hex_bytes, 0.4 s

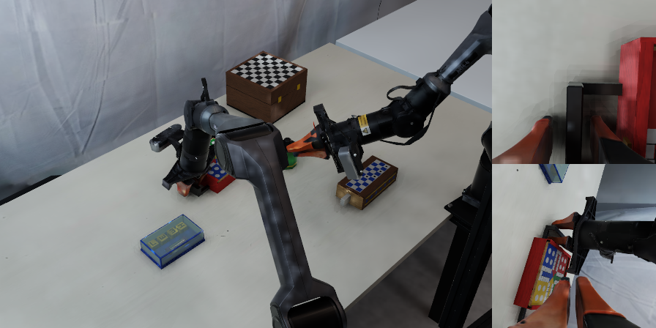R 104 719 933, -92 38 3, -38 -92 3, 0. L -133 856 975, -20 97 12, 62 3 78, 25. Camera 870, 0 63 78, 100 0 0

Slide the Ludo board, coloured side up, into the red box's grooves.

800800800800800800FFF82B7ED685800800800BD6
